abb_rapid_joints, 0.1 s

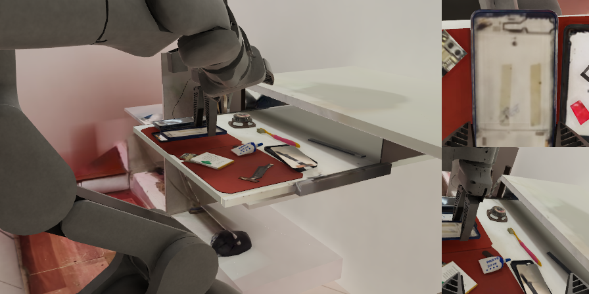R joints -157 -47 53 -142 34 -6 32, 382 -210 215, 67 62 -41, 74 -59 32, 93. L joints -6 30 108 -78 15 -49 -63, 491 87 47, -3 -3 -100, 16 99 -3, 74. Camera -140 -875 389, 55 77 -33, 82 -58 0
T_ROB_R: MoveAbsJ [-157.0,-47.5,52.5,-142.4,33.9,-5.7,32.4], vmax, fine, tool0;
T_ROB_R: g_MoveTo 93.0;
T_ROB_L: MoveAbsJ [-6.2,29.6,108.0,-78.1,14.7,-49.3,-62.7], vmax, fine, tool0;
T_ROB_L: g_MoveTo 73.6;

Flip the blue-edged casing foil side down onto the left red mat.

T_ROB_R: MoveAbsJ [-155.5,-46.3,52.2,-143.1,33.6,-6.8,33.2], vmax, fine, tool0;
T_ROB_R: g_MoveTo 94.9;
T_ROB_L: MoveAbsJ [-6.3,29.0,108.1,-79.2,15.6,-47.6,-63.1], vmax, fine, tool0;
T_ROB_L: g_MoveTo 67.4;
